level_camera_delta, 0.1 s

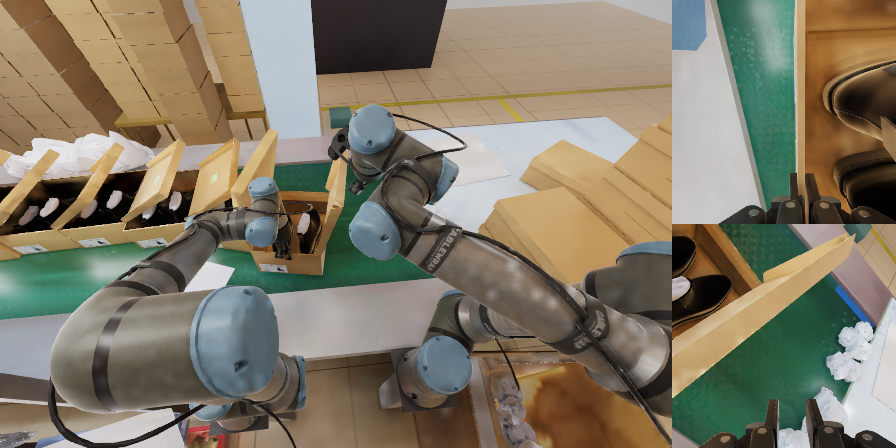R 78 492 541, 8 83 55, 64 -47 61, 23. L -187 792 479, 6 99 -10, 10 9 99, 5. Camera 912, -2 79 62, 100 2 0

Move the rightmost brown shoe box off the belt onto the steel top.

R505492533470511521511 L545490465497490501495
